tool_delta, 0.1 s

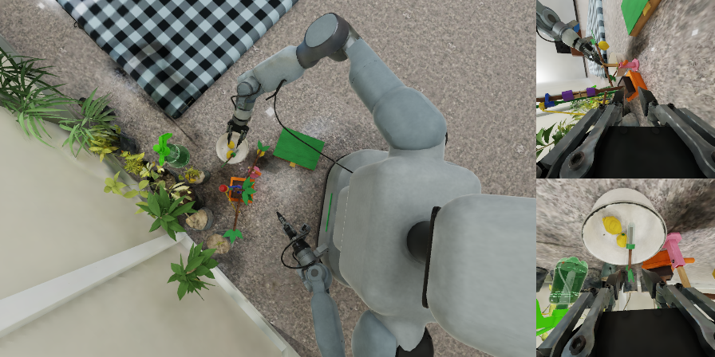R -170 1120 221, -31 72 -62, 90 1 -44, 39. L 36 1073 -92, -48 50 72, 34 86 -38, 23. Camera 1251, -1 100 6, 100 1 0

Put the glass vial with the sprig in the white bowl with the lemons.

done
